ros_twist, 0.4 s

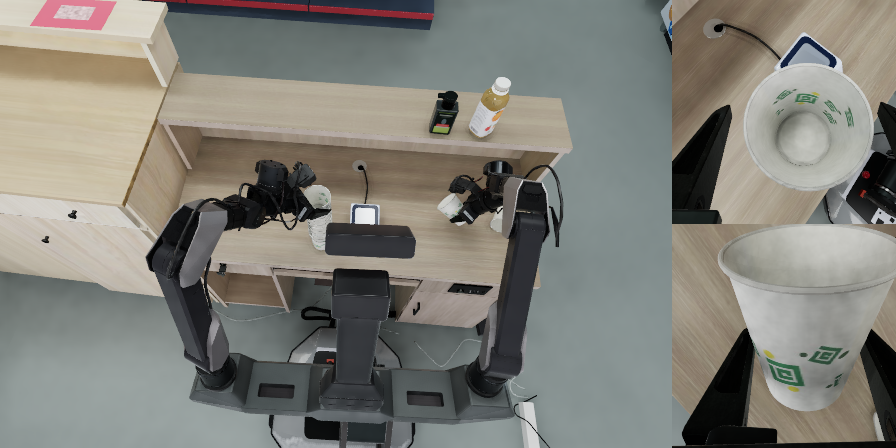R 452 -332 96, 20 36 -91, 80 -59 -6, 58. L 383 99 288, 46 -67 -58, -82 -57 0, 90. Camera -142 45 1158, 46 0 -89, 2 -100 1

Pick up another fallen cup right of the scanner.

right_twist: {linear: {x: -0.009, y: 0.094, z: 0.063}, angular: {x: 0.30, y: -0.15, z: 0.04}}
right_gripper: {position: 0.048}
left_twist: {linear: {x: -0.009, y: 0.009, z: 0.011}, angular: {x: 0.00, y: 0.00, z: 0.00}}
left_gripper: {position: 0.090}
